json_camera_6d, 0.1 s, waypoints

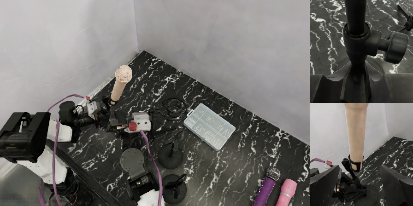R -104 25 621, -19 -93 33, 92 -5 38, 69. L -189 58 866, 92 -25 30, 37 81 -46, 14. Camera 853, 0 -49 -87
{"right": {"position": [-0.104, 0.025, 0.621], "rotation": [0.340, -0.371, -0.864, 0.922, -0.050, 0.384], "gripper": 0.069}, "left": {"position": [-0.189, 0.058, 0.866], "rotation": [0.131, -0.532, -0.837, 0.365, 0.811, -0.458], "gripper": 0.014}}

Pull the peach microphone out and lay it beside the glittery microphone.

{"right": {"position": [-0.107, 0.017, 0.605], "rotation": [0.347, -0.330, -0.878, 0.915, -0.085, 0.394], "gripper": 0.070}, "left": {"position": [-0.190, 0.069, 0.861], "rotation": [0.117, -0.539, -0.834, 0.351, 0.808, -0.472], "gripper": 0.000}}
